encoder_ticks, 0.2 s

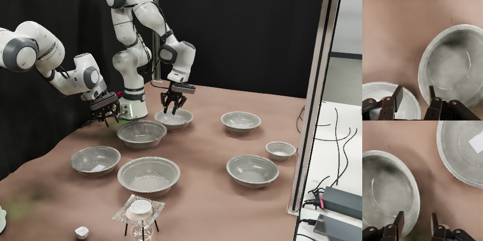R joints 59 23 25 -113 -33 144 149, 104 130 146, 19 21 -96, -66 -70 -28, 45. L joints -15 -16 -9 -156 -24 131 38, 306 346 147, -22 -20 -96, -66 -69 30, 45. Camera 984 -1109 860, -35 83 -43, 92 39 0
2724,2312,2328,760,1667,3683,3740,45,1880,1868,1949,270,1779,3536,2479,45

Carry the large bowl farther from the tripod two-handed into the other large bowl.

2733,2320,2319,774,1656,3677,3755,44,1874,1865,1947,263,1765,3545,2488,44
